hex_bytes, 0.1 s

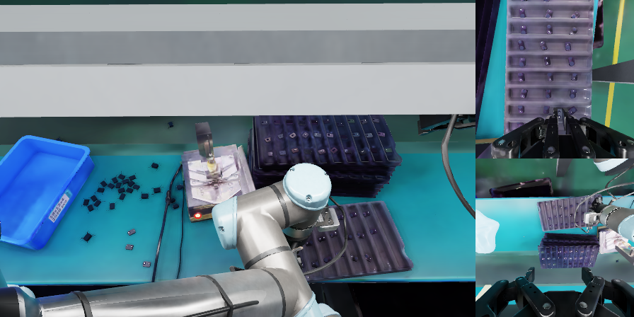R 318 334 300, 1 89 46, -100 1 1, 88. L 113 716 249, 0 100 0, 13 0 -99, 12. Camera 758, 0 81 59, 100 0 0

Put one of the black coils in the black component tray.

800800800800800800000800800800800800800FFF
